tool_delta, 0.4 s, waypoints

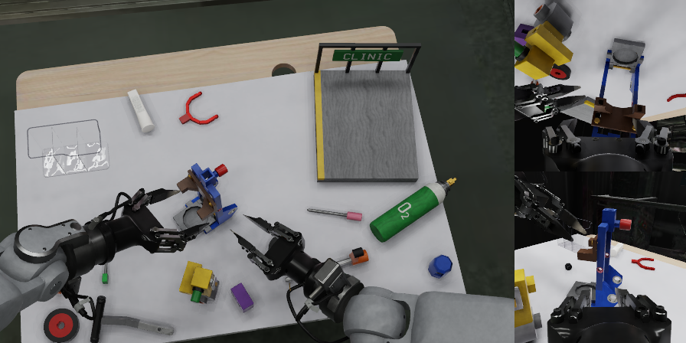R -27 1194 343, -71 35 61, 64 -5 77, 34. L -113 1130 354, 69 55 46, -64 16 75, 80. Camera 1270, 0 94 35, 100 0 0

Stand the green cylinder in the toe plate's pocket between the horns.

R485568433531471463526 L442416447527527466480
